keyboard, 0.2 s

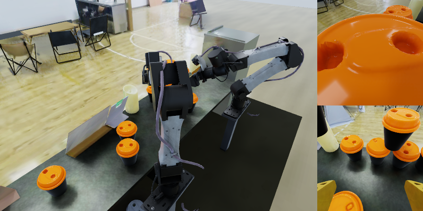R 170 491 888, -77 47 43, 48 0 88, 93. L -12 464 832, 4 49 87, 100 -2 -3, 70. Camera 663, 0 61 79, 100 0 0

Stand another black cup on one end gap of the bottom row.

R> d7 f13 s33 q2 L> d12 f16 w33 k1 x1
